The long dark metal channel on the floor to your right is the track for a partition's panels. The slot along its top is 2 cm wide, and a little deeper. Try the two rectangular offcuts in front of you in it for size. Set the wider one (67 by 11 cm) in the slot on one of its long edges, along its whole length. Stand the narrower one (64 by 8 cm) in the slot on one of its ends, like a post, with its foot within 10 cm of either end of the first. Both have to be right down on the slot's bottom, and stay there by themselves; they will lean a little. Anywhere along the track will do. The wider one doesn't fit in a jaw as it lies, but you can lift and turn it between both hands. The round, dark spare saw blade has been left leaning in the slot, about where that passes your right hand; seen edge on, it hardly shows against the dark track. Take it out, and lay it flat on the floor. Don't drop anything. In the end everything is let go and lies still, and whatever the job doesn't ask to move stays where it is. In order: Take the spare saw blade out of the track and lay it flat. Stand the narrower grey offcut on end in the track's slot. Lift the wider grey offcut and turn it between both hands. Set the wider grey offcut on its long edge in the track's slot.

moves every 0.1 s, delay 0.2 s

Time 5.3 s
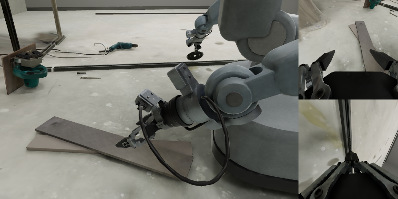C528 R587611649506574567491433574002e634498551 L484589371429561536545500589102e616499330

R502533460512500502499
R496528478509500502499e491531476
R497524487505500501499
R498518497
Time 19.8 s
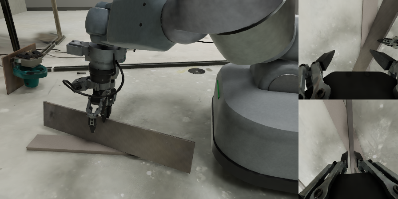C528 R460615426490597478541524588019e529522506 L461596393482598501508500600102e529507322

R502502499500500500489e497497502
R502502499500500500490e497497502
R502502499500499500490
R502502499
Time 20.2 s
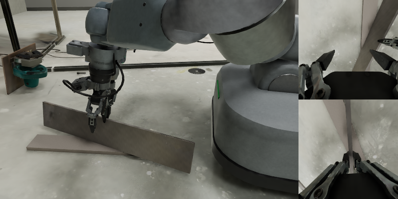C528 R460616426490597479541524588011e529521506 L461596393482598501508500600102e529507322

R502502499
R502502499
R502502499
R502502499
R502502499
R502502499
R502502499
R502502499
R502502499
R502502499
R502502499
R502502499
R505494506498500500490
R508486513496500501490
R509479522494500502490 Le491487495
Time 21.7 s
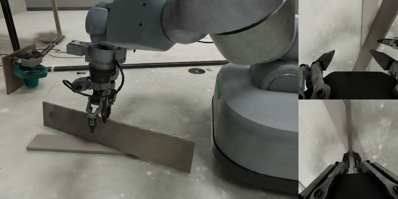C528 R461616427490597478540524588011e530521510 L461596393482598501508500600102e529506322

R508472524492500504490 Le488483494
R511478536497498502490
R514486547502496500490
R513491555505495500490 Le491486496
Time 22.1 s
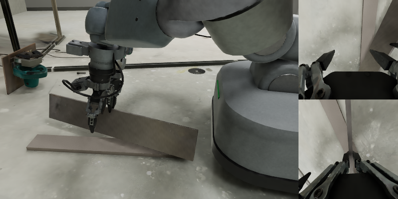C528 R465610438488595473540530587011e536520523 L461596393482598501508500600102e527503321

R511492561505496500490 Le488482495
R512494562505496500490 L499499498
R513495562505496500490
R512495561505495500490
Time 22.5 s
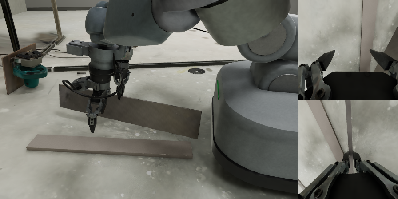C528 R472608465491597479534523591011e544514540 L461596393482598501509500600102e524500320

R512495562506495500490 Le491485497
R512495563506496500490 Le490484497
R512495563505496500490
R513495564506496500490 L501503502
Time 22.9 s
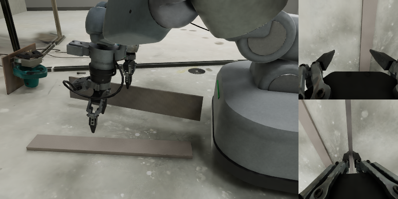C528 R478608487493599486529516594011e552508552 L461596393482598501508500600102e523498320

R514495564506496500490 L502505504501500499500
R516496562506495499490e517468524 L502509508501500498500e489497505
R517496563506495499490e509456525 L502512510e485498508
R519495565506495500490 L502516514499500498500
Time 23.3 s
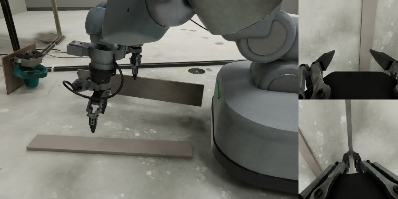C528 R486607516496600494523507597011e562496563 L461598395484599502508499600102e521498321

R520495566507496500490 L503519516499500497500
R524496564507496499490 L502520517499499497500
R525496561506496499490e510460513 L502520515499499497500
R527495563506496499490 L502520516500500497500e483504517
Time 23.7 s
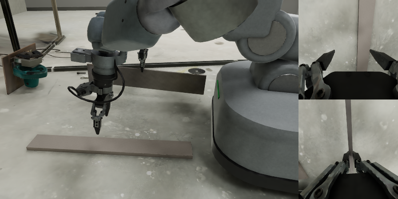C528 R495606541497600501516499599011e567480571 L463605402487599501508500600102e517502327

R528496564505496499490 L502520515499500497500e482502518
R531496563505497499490 L500520515499500497500
R533496563505497500490 L501520516499500497500
R534496560505497500490 L501520515499500497500
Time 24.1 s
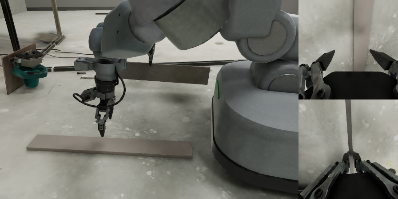C528 R507606565498600508510493599011e574469575 L464613410492600502508499600102e512506334

R536497558505497499490 L501520515499500497500
R536496557505497499490 L500520514499500497500e484501521
R537496558505497500490 L500520515e483499521
R537496558505497500490 L497516511498500499500
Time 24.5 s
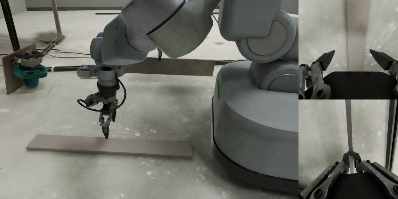C528 R522605587498599513503487599011e586464576 L467621418498600502509498600102e509511343

R538496558505498500490 L498514508
R537496558505498500490 L496509504499500499500
R538496559505497500490 L496506501
R538496560505497500490 L496503498e488489503
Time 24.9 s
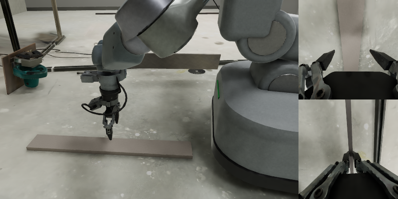C528 R538604609498598519498481598011e596461576 L468627423500600501509499600102e506513349

R540496561505498499490 L496500497e487487501
R542496560505498499490 L494498495
R542496561506497499490 L494498495
R537499557506497499490 L495499496
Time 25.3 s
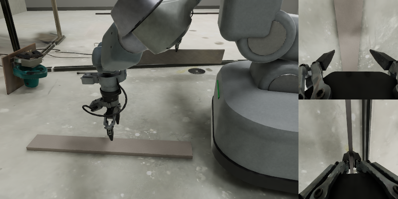C528 R550603628497597523493477597011e600461576 L468628424501600501509499600102e504512350

R530502551505498498490 L495499496
R517508542503499499490 L496499497e490489501
R508512539 L498500498e490489501
R506513535e472530498 L497500497
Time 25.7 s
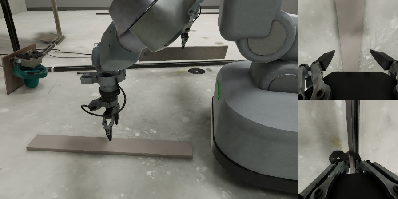C528 R562604647496596528489472595011e596463576 L467628423500600501508499600102e503511350

R506511532e478533495
R504505522
R503499512
R502497506
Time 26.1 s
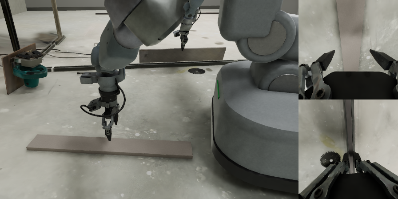C528 R563610658497596528488471595011e586473575 L467628423500600500509500600102e501508351

R500497504
R500497504
R500497504
R500498504
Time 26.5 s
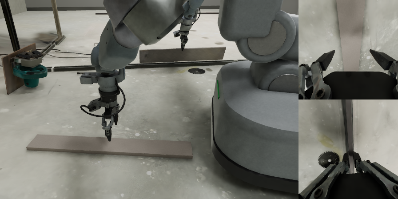C528 R563610658497596529488471595011e585474575 L467628422500600500509500600102e501508351

R500498503
R500499502
hold
hold
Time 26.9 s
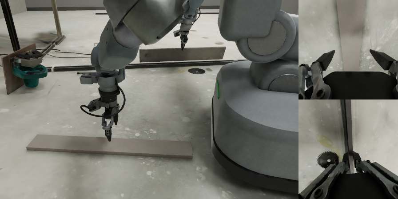C528 R563610659497596529489470595011e585474575 L467628422500600500509500600102e501508351

R500504501 L498510500
R500508502 L496520500
R500510501 L496529499499499500500
R501510500 L497533498
R501510499 L499530498
